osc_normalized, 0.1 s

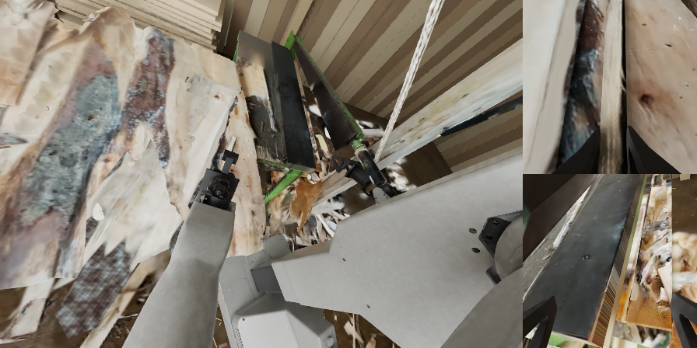R 357 -244 410, 93 -1 -37, -13 -94 -30, 89. L 421 255 329, 64 -42 -64, -54 -84 0, 21. Camera 158 461 885, 34 -51 -79, -37 -85 38

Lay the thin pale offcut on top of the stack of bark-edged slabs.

[0.000, 0.000, 0.000, 0.000, 0.000, 0.000, -0.99, -0.004, 0.003, -0.011, 0.000, 0.000, 0.000, 1.00]
